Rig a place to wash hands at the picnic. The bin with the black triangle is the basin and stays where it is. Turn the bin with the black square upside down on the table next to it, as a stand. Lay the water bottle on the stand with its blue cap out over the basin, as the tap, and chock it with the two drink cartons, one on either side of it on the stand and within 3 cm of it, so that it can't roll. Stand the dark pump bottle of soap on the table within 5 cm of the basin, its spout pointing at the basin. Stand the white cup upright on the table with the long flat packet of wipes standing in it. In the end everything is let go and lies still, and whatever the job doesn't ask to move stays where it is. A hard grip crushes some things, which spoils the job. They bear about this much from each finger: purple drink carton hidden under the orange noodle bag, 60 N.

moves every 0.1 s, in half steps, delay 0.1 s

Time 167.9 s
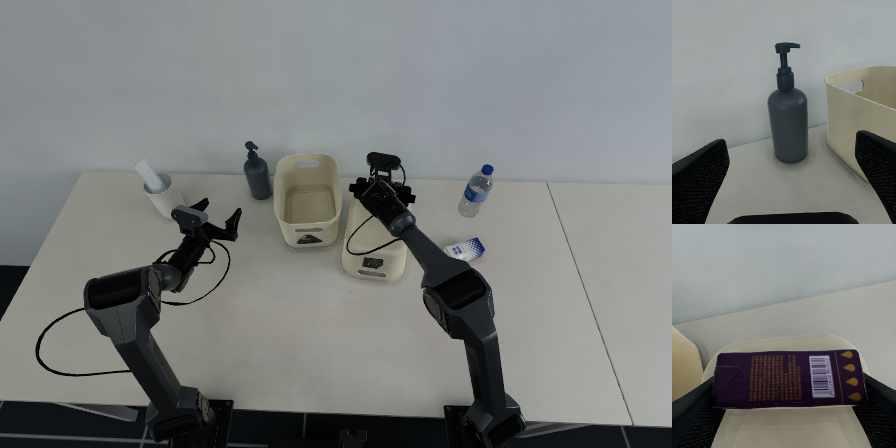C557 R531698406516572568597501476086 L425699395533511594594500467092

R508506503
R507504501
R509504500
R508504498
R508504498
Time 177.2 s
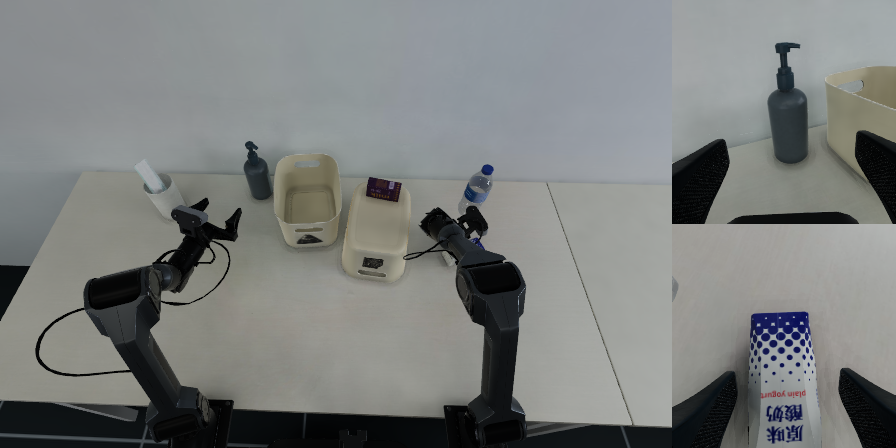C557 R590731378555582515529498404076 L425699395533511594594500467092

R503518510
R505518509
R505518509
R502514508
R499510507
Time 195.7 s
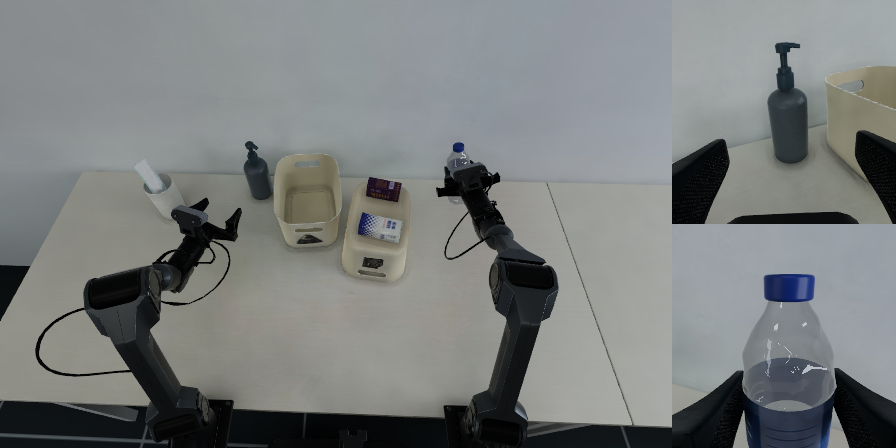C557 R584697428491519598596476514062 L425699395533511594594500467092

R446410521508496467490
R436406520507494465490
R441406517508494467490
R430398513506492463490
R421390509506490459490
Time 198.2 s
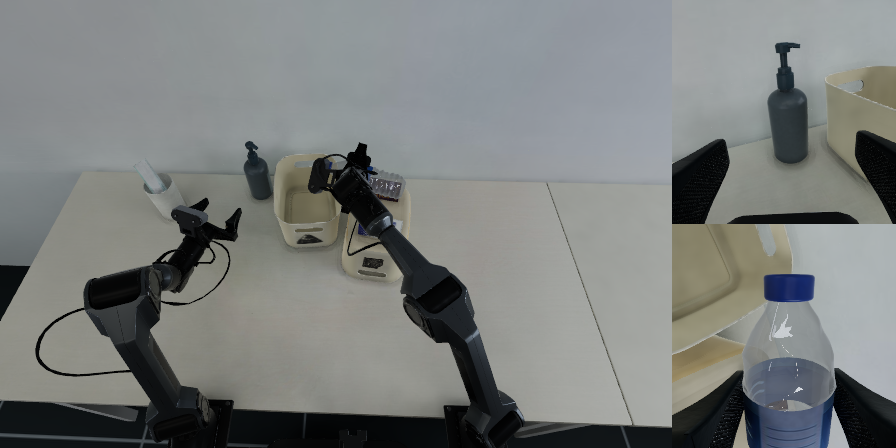C557 R510680403506568573525428564062 L425699395533511594594500467092

R487518475494500483490
R495526487496502484490
R501526497499504489490
R509524504502504490490
R514522509503504494490
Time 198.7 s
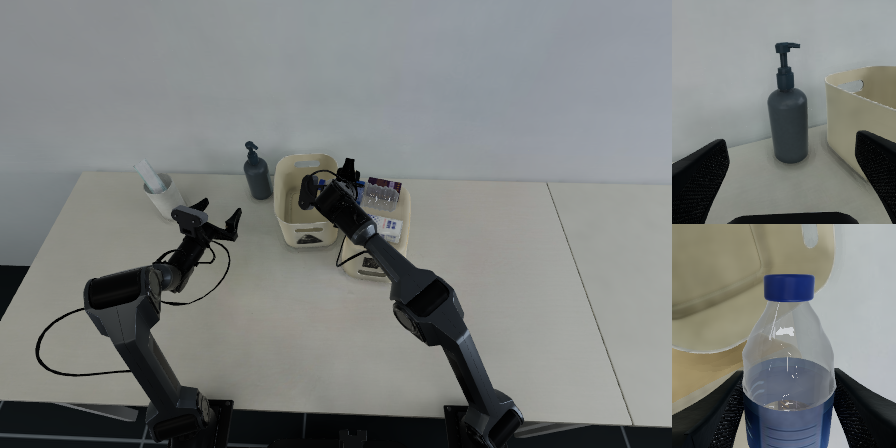C557 R507688397514572568518431570062 L425699395533511594594500467092

R514516509504502495490
R508506512506500499490
R505496513509500500490
R505490513510500502490
R505490513510500502490
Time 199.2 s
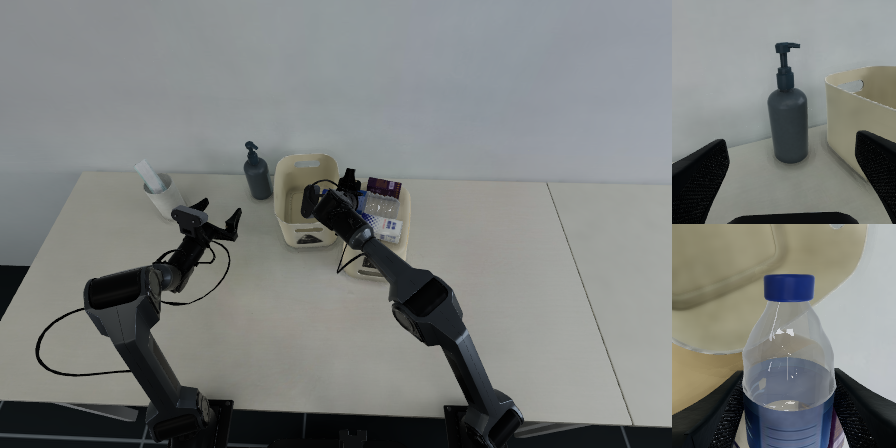C557 R509696396518573565518432571062 L425699395533511594594500467092

R506496512507498501490
R504500512507498501490
R504500512
R504498512
R503498510
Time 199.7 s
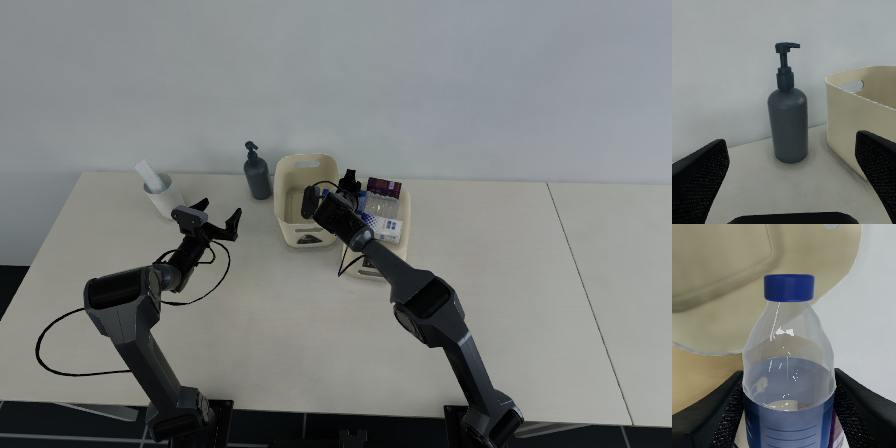C557 R509696396518572567518430569062 L425699395533511594594500467092

R503498510
R503498510
R503498510
R502500508
R504500507
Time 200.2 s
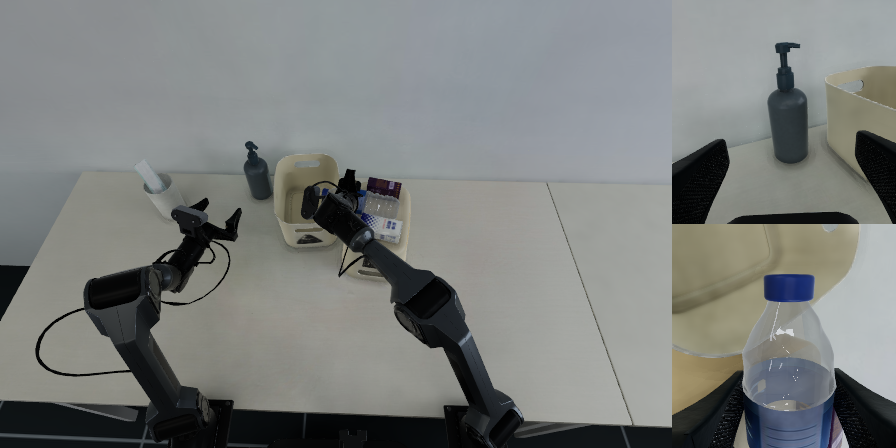C557 R508696397518571568517429569062 L425699395533511594594500467092

R503500505
R502500504
hold
hold
hold
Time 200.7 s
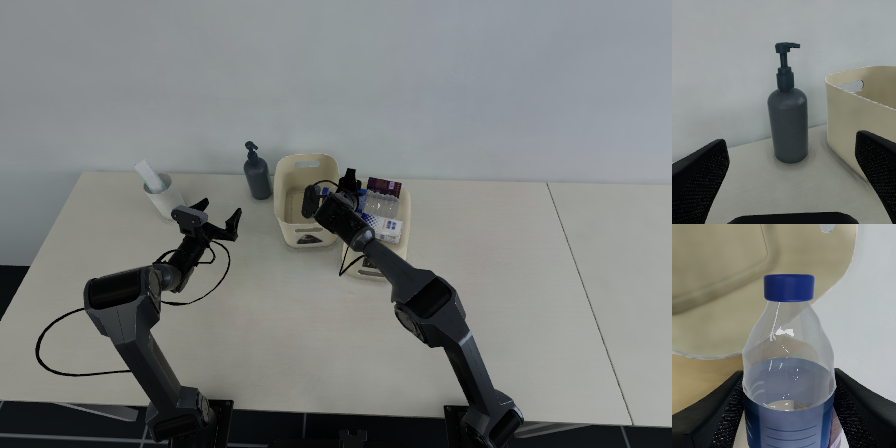C557 R509696398517571569518429568062 L425699395533511594594500467092

R503500501500500500515
R502500499500500500515
R502500499500500500513
hold
hold
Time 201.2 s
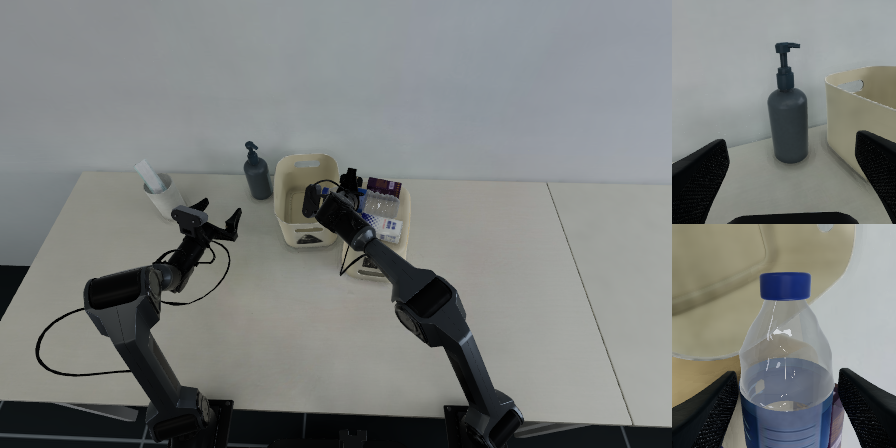C557 R509696398517570569518429568075 L425699395533511594594500467092

hold
hold
hold
hold
R499496498
R499496498
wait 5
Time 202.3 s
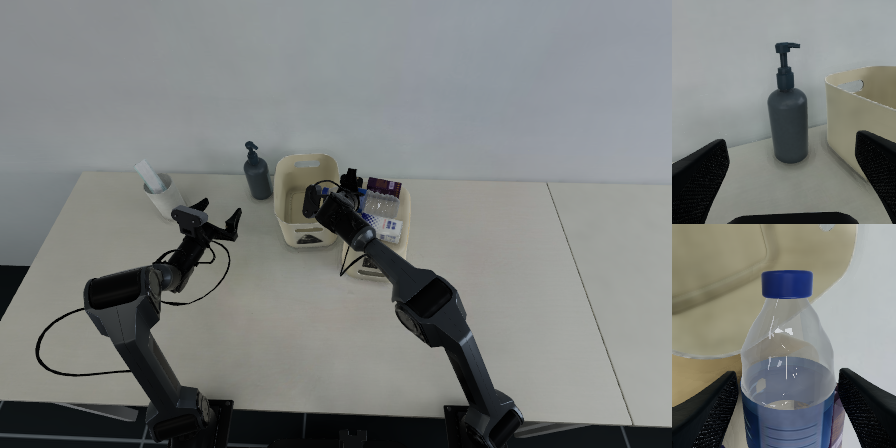C557 R509696398517571569518429568075 L425699395533511594594500467092

hold
R497486486
R494472471
R490454454
R485442445
R481428433502498504500
R479420425504494507500
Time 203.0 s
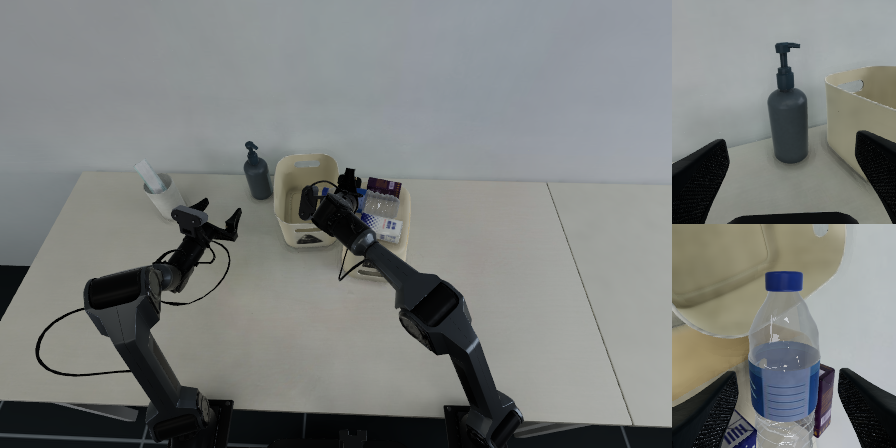C557 R507688391517570569517429568075 L425699395533511594594500467092

R477414417506490512500
R476414414508486516500
R476418411509484518500
R477420413510484520500
R482448444506488515500
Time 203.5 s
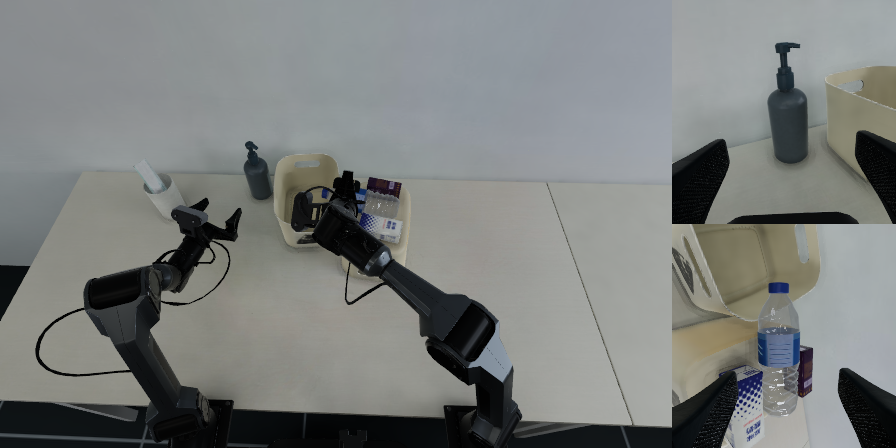C557 R504669373506568573516427566075 L425699395533511594594500467092

R486476473503494510500
R490498494501498506500
R491510500
R492508502
R492504502
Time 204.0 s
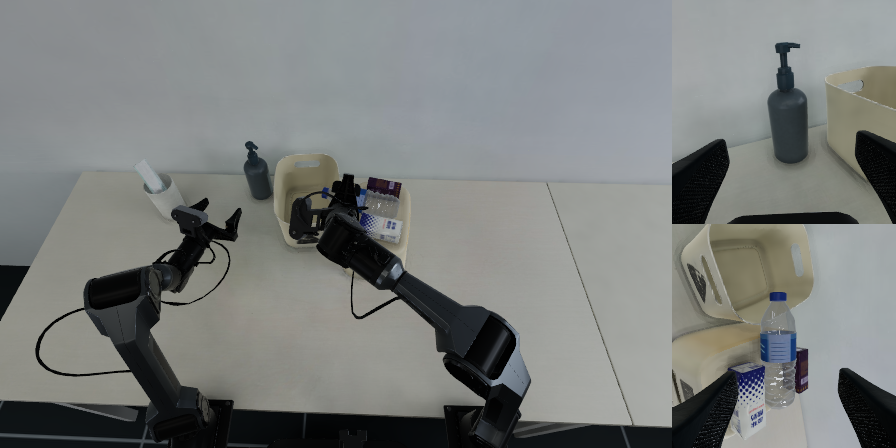C557 R502664368500566575517426565075 L425699395533511594594500467092

R494502501
R496502500
hold
hold
hold
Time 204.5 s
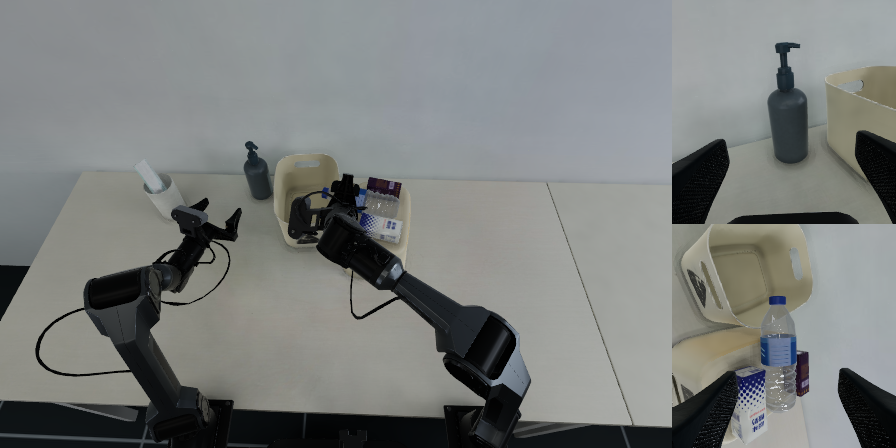C557 R501664368499566575518426565075 L425699395533511594594500467092

hold
hold
hold
hold
hold
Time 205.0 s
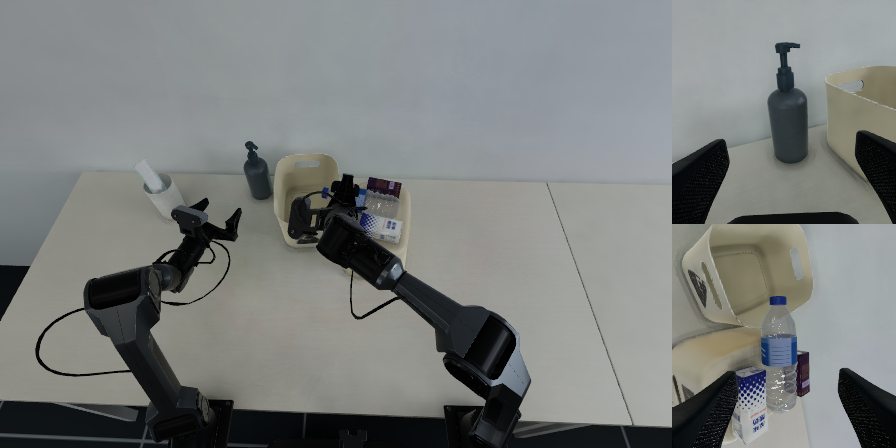C557 R501664368499566575518426565075 L425699395533511594594500467092

hold
hold
hold
hold
hold
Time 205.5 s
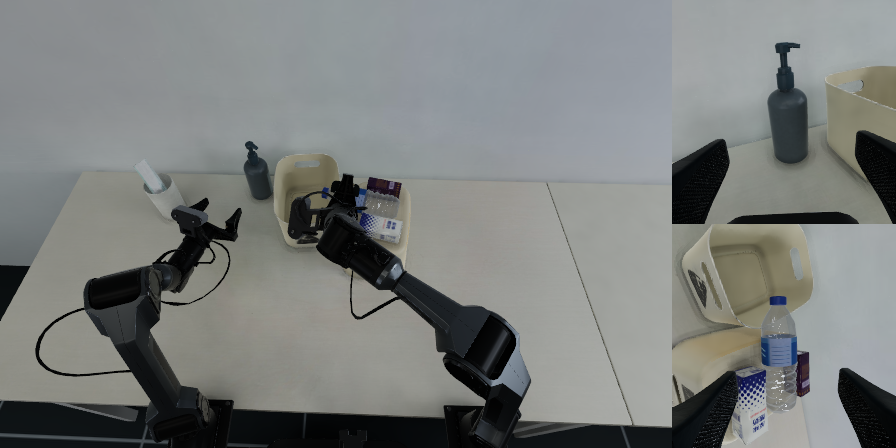C557 R501664368499566575518426565075 L425699395533511594594500467092

done
